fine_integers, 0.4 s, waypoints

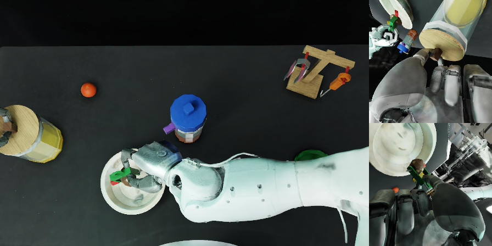R 328 152 138, -14 59 -80, -99 -16 6, 10, tips -46 -83 194, -46 -102 195, -26 -72 102, -8 -80 92, 10 -87 83. L 434 422 189, 14 -55 -82, 97 23 1, 16, tips -41 85 190, -43 112 191, -23 77 100, -6 82 91, 13 89 80. Camera 243 18 951, 24 -1 -97, -3 -100 0
32758,15188,13790,-20174,17477,7330,1035,-4641,-8301,19402,-4609,-10249,19519,-2599,-7166,10231,-817,-7986,9168,984,-8723,8293,43352,42225,18941,16251,20498,-4982,1585,-4113,8542,18970,-4298,11184,19145,-2298,7725,10017,-566,8242,9055,1334,8881,8017

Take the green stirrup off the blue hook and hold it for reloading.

32761,15184,13787,-20173,17475,7330,0,-4643,-8293,19408,-4578,-10173,19484,-2599,-7167,10231,-820,-7990,9164,984,-8723,8293,43295,42160,18411,16293,20477,-4984,0,-4141,8457,19009,-4287,11150,19132,-2299,7726,10014,-568,8244,9051,1334,8881,8017
